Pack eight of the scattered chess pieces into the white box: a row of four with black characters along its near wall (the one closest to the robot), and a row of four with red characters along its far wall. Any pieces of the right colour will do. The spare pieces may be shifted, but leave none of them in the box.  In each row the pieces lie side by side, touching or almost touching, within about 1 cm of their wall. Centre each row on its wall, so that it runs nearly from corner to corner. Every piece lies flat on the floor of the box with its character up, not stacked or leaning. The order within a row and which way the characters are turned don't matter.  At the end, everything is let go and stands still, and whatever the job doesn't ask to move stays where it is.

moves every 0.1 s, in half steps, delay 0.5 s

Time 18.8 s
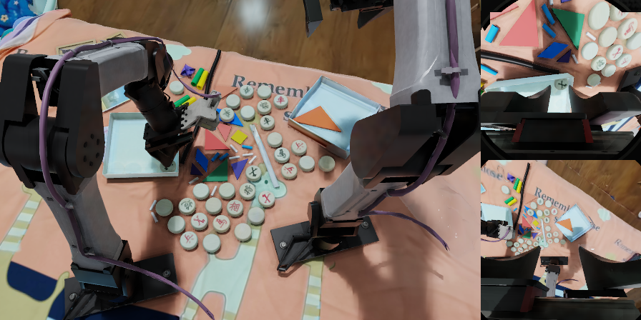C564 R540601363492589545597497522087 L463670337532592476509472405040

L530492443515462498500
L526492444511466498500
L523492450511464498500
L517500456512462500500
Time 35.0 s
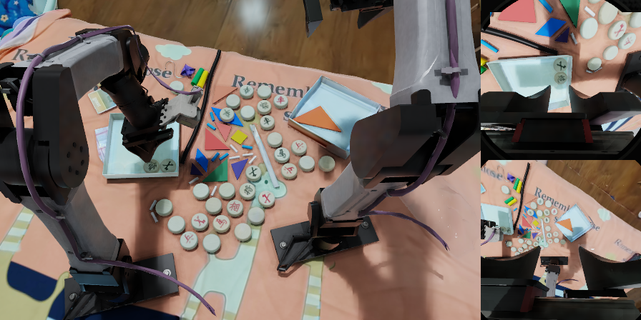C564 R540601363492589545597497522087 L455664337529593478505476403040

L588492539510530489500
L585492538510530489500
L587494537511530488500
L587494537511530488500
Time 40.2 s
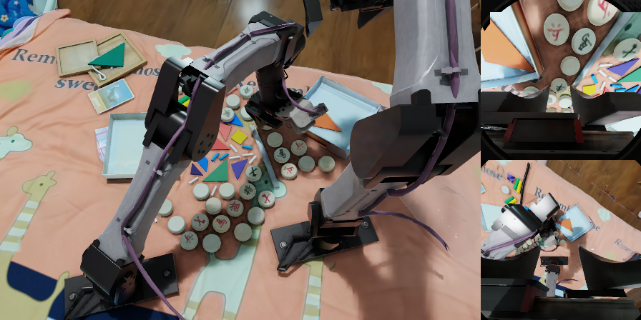C564 R540601363492589545597497522087 L520676362521595475428498431048

L505504504
L505504504
L505504504
L505504504
L505504504
L505504504
L504504502
L503504501
L502504499
L502504499
L502504499
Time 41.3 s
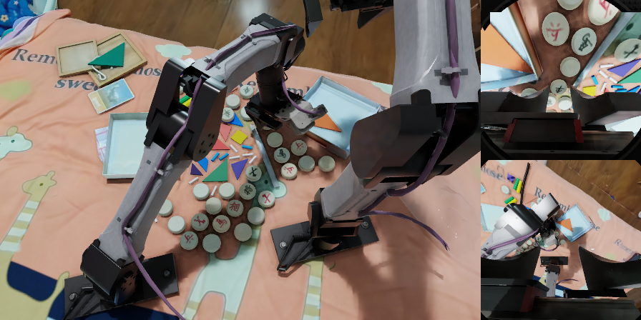C564 R540601363492589545597497522087 L520677362520595475428497431048

L502504499
L502504499
L502504499
L502504499
L502504499
L502504499500500500460
L502504499500500500460
L502502499500500500465
L501502497500500500465
L501502497500500500465
L502482499503500498490
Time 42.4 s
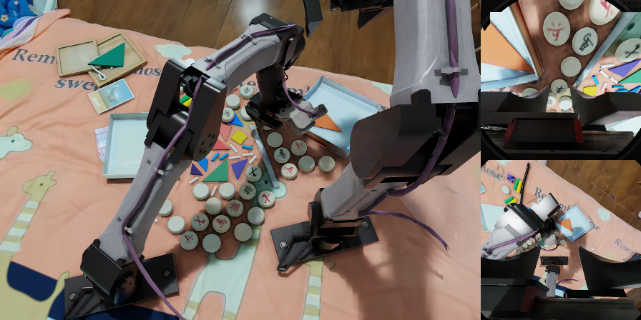C564 R540601363492589545597497522087 L520677362520595475428497431042

L504462502507500496490
L504444502508500495490
L503424501510500494490
L478418495510492494490
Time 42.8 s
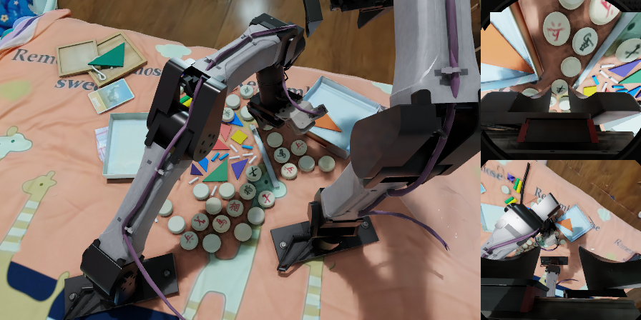C564 R540601363492589545597497522087 L520677362520595475428497431036

L452412488508484495490
L433412483505478497490
L419426487503472498490
L407444487502470499490
L407452483498468501490
L409454479498470501490
L412454480500470500490
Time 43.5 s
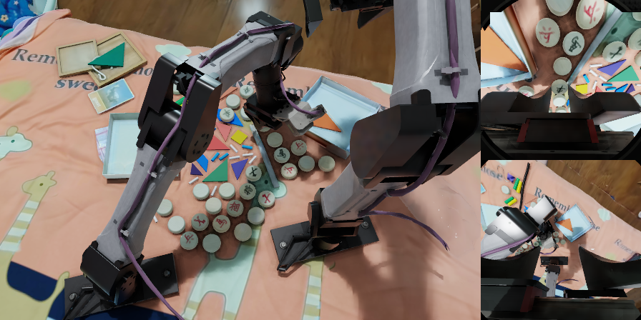C564 R540601363492589545597497522087 L516672359520595475429496429036

L411456478502470499490
L411458478503470501490
L411460478503472501490
L412464477501472502490
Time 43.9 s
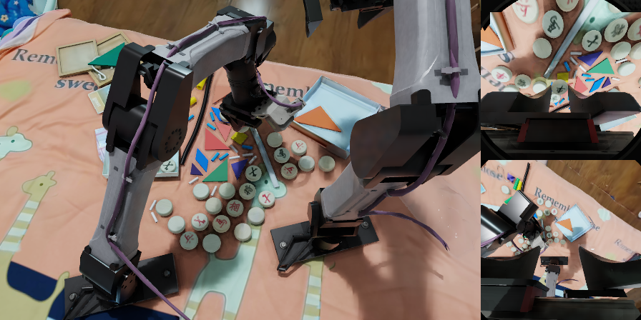C564 R540601363492589545597497522087 L503669355521594474440491420036

L410466476501472502490
L409470475501472502490
L410470476502472503490
L410472476502472503490
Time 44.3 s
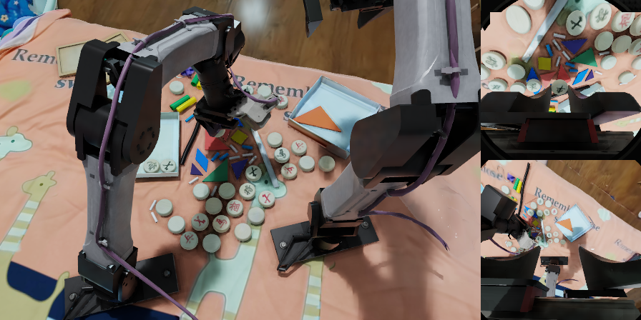C564 R540601363492589545597497522087 L489666351522594473453487413036

L409474475503472505490
L408476473501474506490
L408478470501474506490
L409480467500474504490
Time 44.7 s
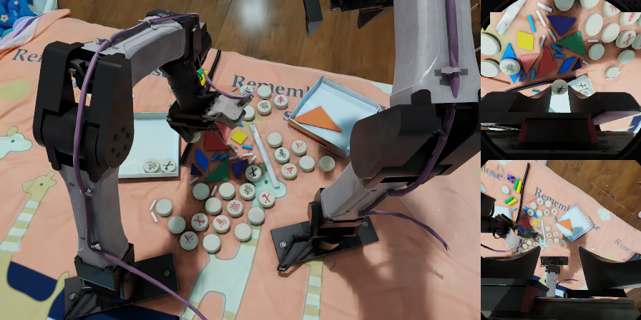C564 R540601363492589545597497522087 L475665347524593473466482408036

L413482467499476506490
L436480474502484503490
L447486476502488503490
L455486477502490503490
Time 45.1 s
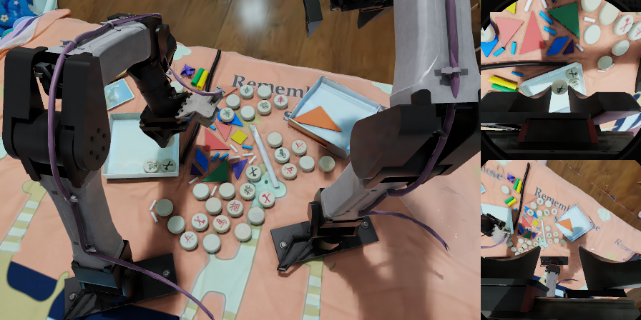C564 R540601363492589545597497522087 L461665344525593474480479404036

L456488478502490503490
L459488481504492502490
L466488484504494502490
L472486485506494501490
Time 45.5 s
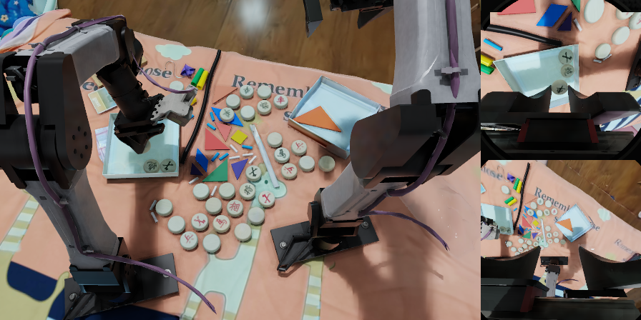C564 R540601363492589545597497522087 L449665341526593474494475403036

L474486485507496503490
L474488485507496503490
L474486488507496503490
L475486490507496503490
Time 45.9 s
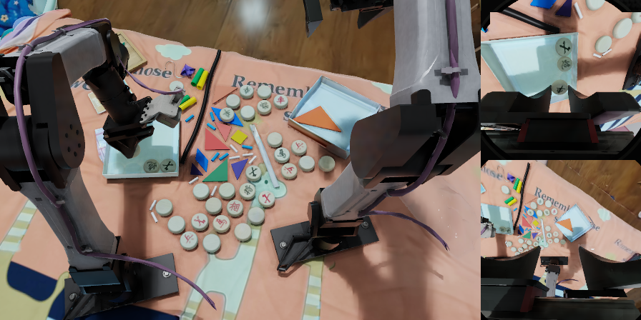C564 R540601363492589545597497522087 L443666339527593474500473404036

L480484491507498503490
L486484492508498502490
L489484493507500500490
L490484495507500500490
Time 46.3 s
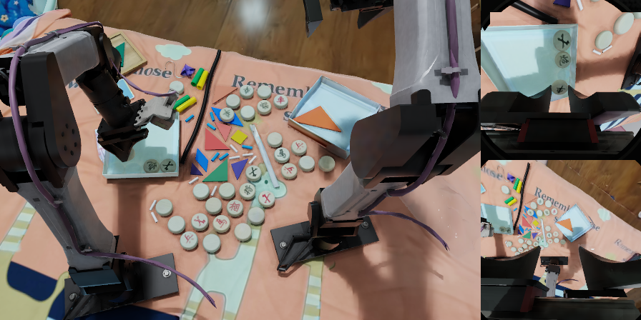C564 R540601363492589545597497522087 L440667337527592473503471404036

L491482494507500500490
L491482494507500500490
L491482494507498500490
L491482494507498500490
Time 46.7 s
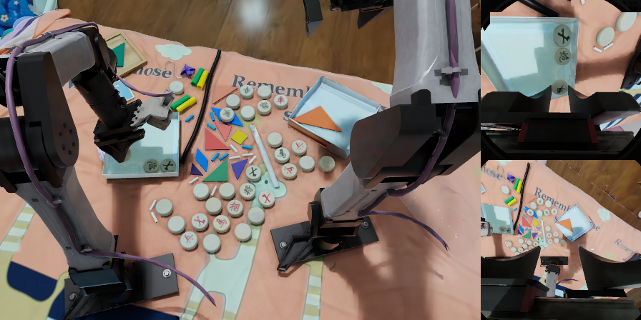C564 R540601363492589545597497522087 L439668337527593473504471404036

L491482494507498500490
L492482495507500500490
L492482495507500500490
L495484496506500501490
L494488494
L494488494
L494488494
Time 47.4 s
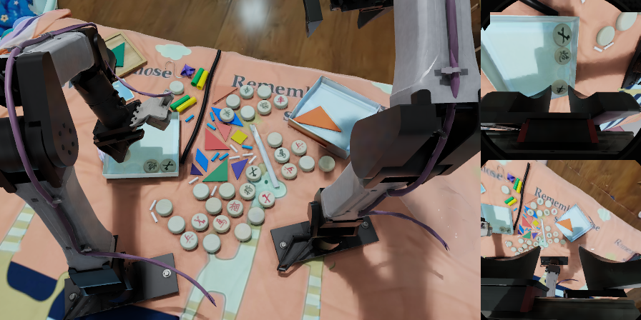C564 R540601363492589545597497522087 L438668337527593473504471404036

L494488494
L496488493
L495490496
L498494497
L498496497
L498496497
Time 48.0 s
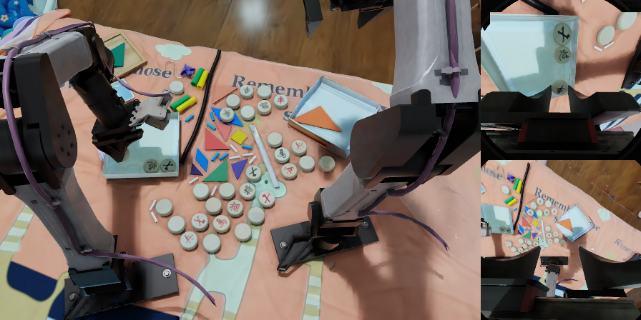C564 R540601363492589545597497522087 L438667337527593474504472404036

L498496497
L498496497
L498496497
L498496497
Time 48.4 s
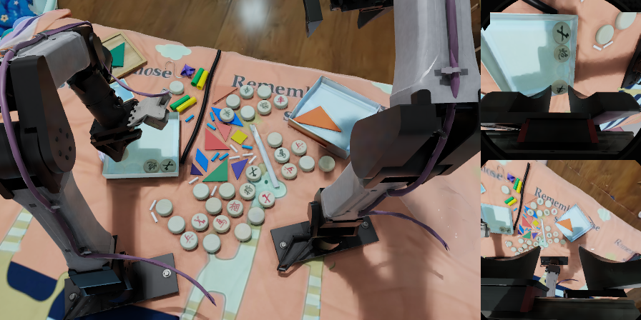C564 R540601363492589545597497522087 L438666336527593476505474404036

L498496497
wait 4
L493512497494496499490
L490522495492494498490
L487530494489494497490
L494530494489496497490
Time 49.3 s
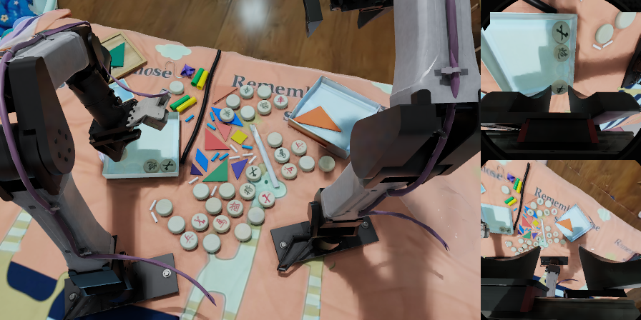C564 R540601363492589545597497522087 L437665336526593476504474403036

L496532490487498499490
L496530490487498499490
L495532489486496497490
L494532487485496498490
L496528486485496498490
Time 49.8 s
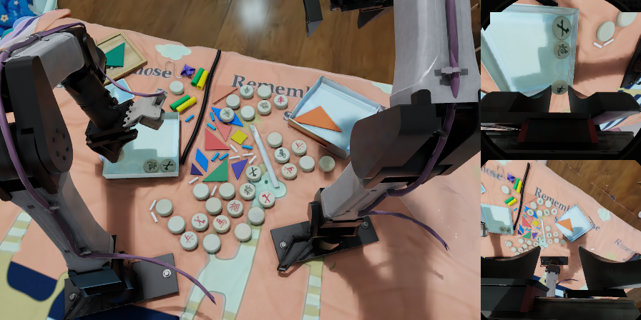C564 R540601363492589545597497522087 L436666336527593476507473404036

L500526488486498497490
L499524491489498497490
L501524494492498498490
L501524494492500498490
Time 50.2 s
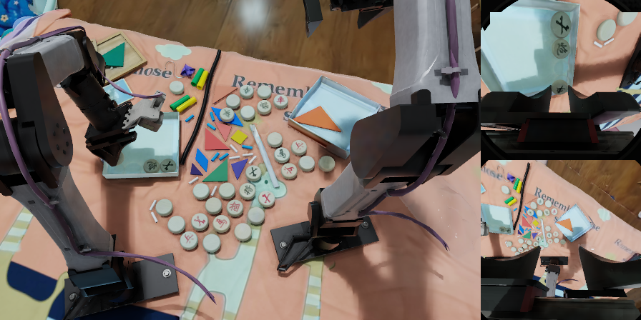C564 R540601363492589545597497522087 L435668335528592473508470405036

L501522494492500498490
L502522496492500498490
L501520497492500498490
L501520497492500498490
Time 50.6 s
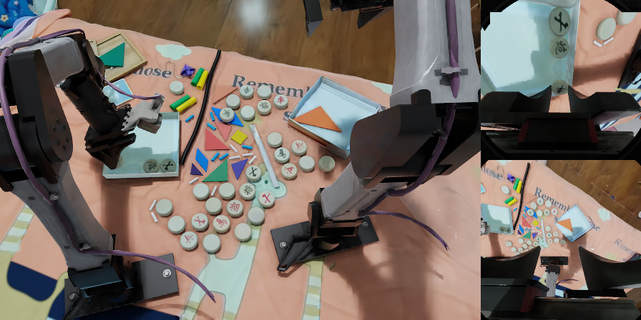C564 R540601363492589545597497522087 L434670334529591471509467406036

L501520497494500499490
L502518499494500499490
L502518499494500499490
L502518499494500499490
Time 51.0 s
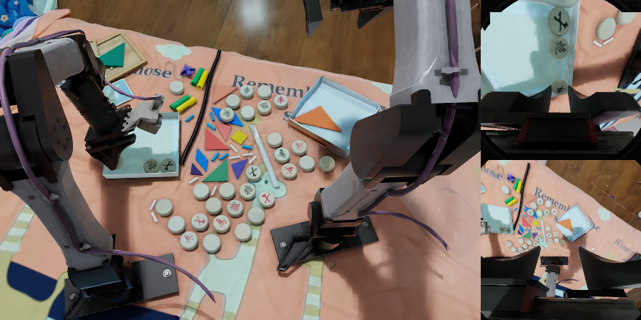C564 R540601363492589545597497522087 L434670333529591470509466406036

L502518499494500499490
L502516499494500499490
L502516499494500499490
L500514500
L500512500
L501512502
L500512500
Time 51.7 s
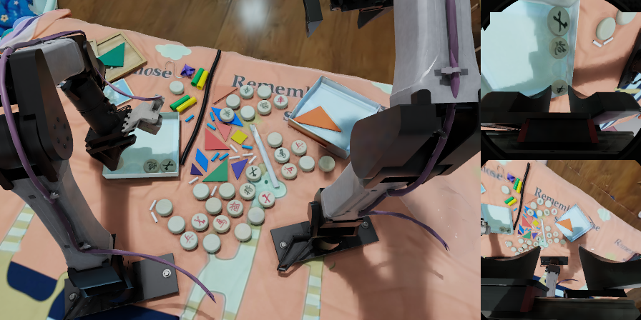C564 R540601363492589545597497522087 L434671333529591469509465407036

L500512500
L500512500
L501512502
L501512502
L501510502
L499506503
L499506503
L499506503
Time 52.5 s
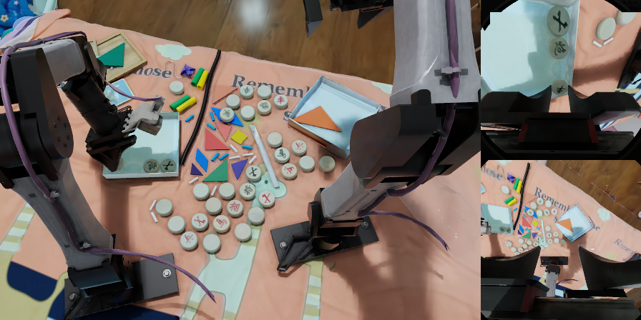C564 R540601363492589545597497522087 L434671333529590468509464407036

L499506503
L499506503
L499506503
L500504504
L500502504
hold
L500500504
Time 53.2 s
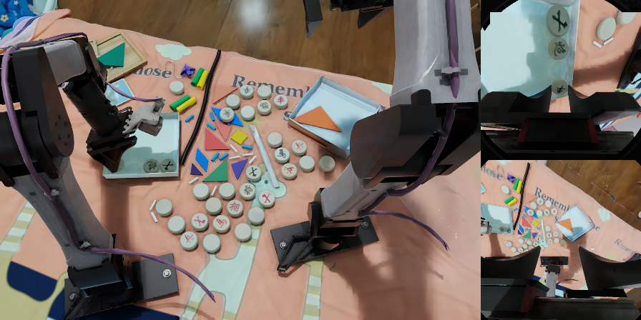C564 R540601363492589545597497522087 L434672332530590467509463407036

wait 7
L499500503500500500514
hold
hold
L499498503500500500492
L499498503500500500492
L499498503500500500494
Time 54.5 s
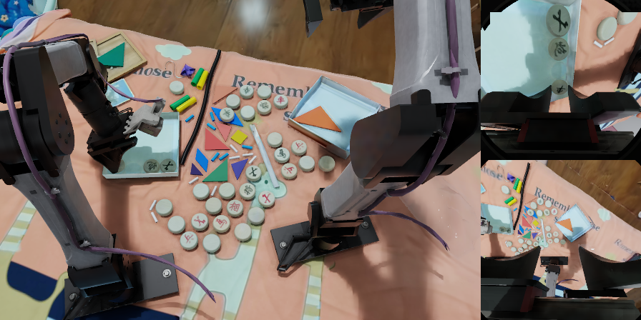C564 R540601363492589545597497522087 L434673332530589467509463408036

L499498503
L500496504
hold
L500480507508500502500
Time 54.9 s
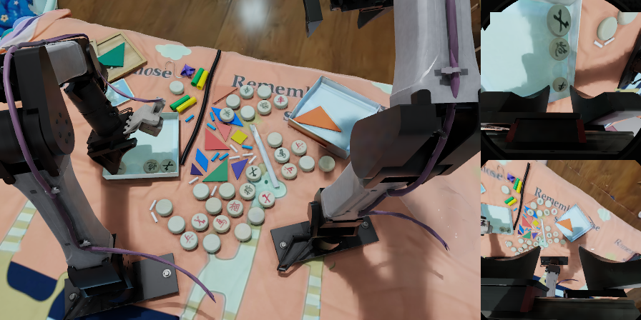C564 R540601363492589545597497522087 L434673333530589466509462408043

L499462513517500504500
L500452514521500503500
L501444516524500504500
L503438517527502505500
L507432515527504505500
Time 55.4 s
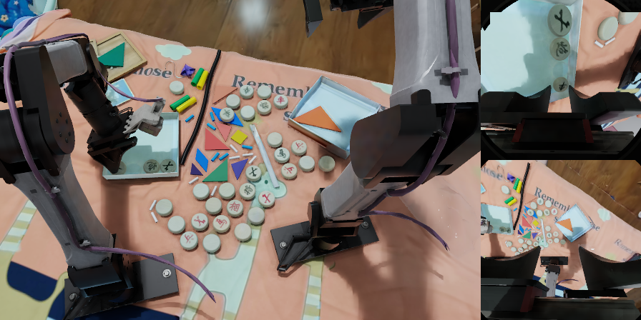C564 R540601363492589545597497522087 L434673333530589467509463408040

L536442508524506501500
L567454501519508500500
L589468491514508496500
L598484483509504492500
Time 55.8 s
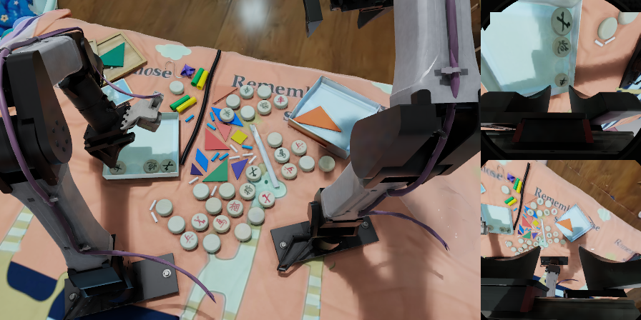C564 R540601363492589545597497522087 L434668335528592474509470405040

L598490479506502491500
L599494478506502491500
L572492479504498491500
L572492479504498491500
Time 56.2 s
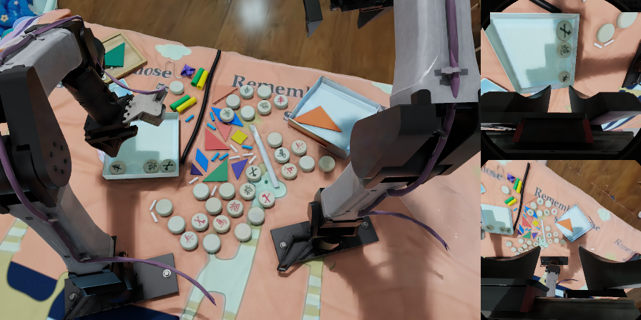C564 R540601363492589545597497522087 L439661338525595484505482402040

L580496481506498491500
L596496476506502491500
L571494474502498492500
L567494475501498490500
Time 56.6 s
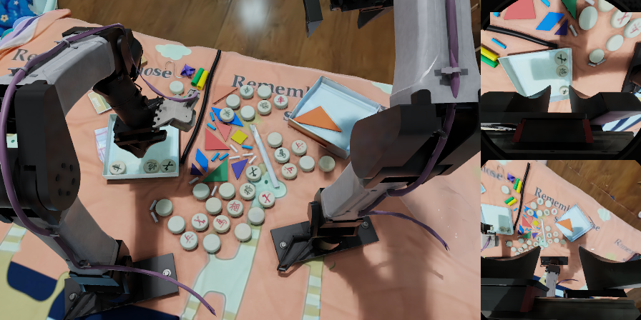C564 R540601363492589545597497522087 L453660336525596486498486401040

L575498477504500491500
L592500473505502490500
L568496474502500492500
L563496472502498492500
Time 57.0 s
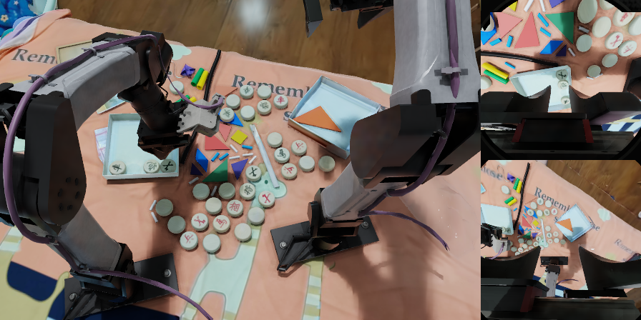C564 R540601363492589545597497522087 L465661336527596488495489401040

L572500476504500491500
L587504474504502491500
L560502472499500494500
L558508473497500495500
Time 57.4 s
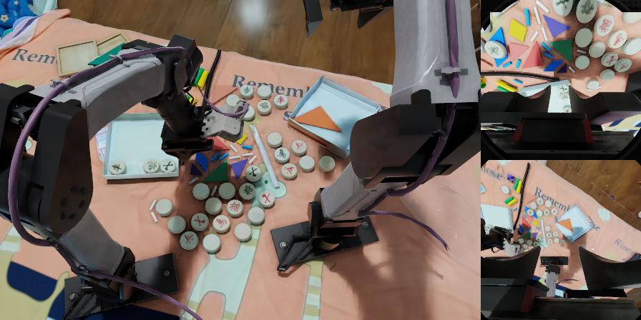C564 R540601363492589545597497522087 L476662335528595491491493401040

L568514476499502494500
L579518476500504496500
L559514477
L549510484500498496500
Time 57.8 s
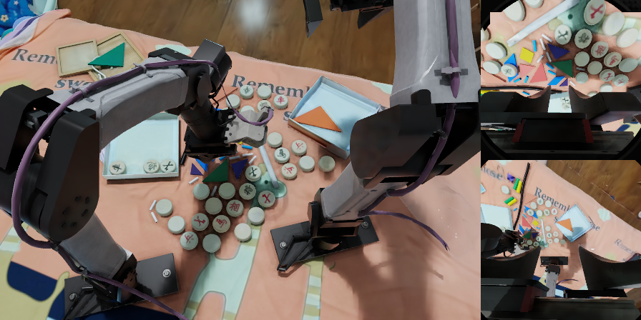C564 R540601363492589545597497522087 L488662334531595495488498401040

L545508493502498496500
L542508492502500496500
L537510491
L531506497503500498500
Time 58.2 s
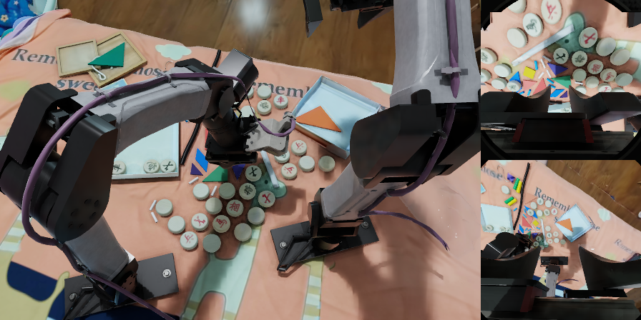C564 R540601363492589545597497522087 L498665332533594494484500401040

L528502496
L527500497
L524500497
L525500498503500498500
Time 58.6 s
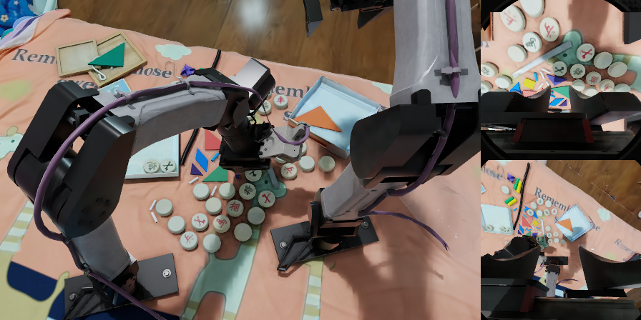C564 R540601363492589545597497522087 L505667331534594495483500401040

L526500500
L521498499
L514496500
L510494501
